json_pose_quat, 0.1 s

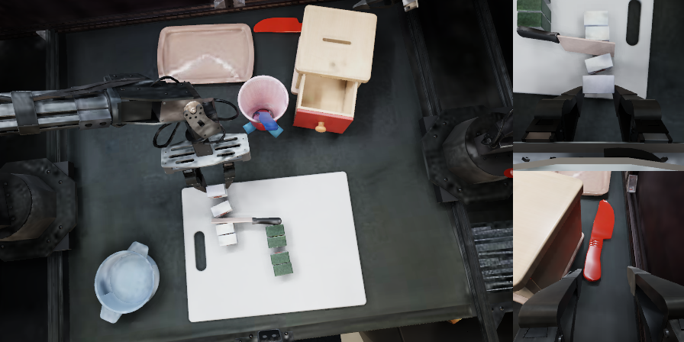R 368 -271 91, -2 86 -51, 99 7 9, 47. L -6 70 79, -42 -3 -91, -5 100 -1, 35. Camera -111 -7 714, 19 -1 -98, -12 -99 -1
{"right": {"position": [0.368, -0.271, 0.091], "rotation": [0.337, -0.575, -0.650, -0.366], "gripper": 0.047}, "left": {"position": [-0.006, 0.070, 0.079], "rotation": [0.213, 0.023, -0.977, 0.009], "gripper": 0.035}}

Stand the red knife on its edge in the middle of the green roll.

{"right": {"position": [0.363, -0.261, 0.069], "rotation": [0.363, -0.575, -0.643, -0.353], "gripper": 0.048}, "left": {"rotation": [0.213, 0.024, -0.977, 0.008], "gripper": 0.000}}
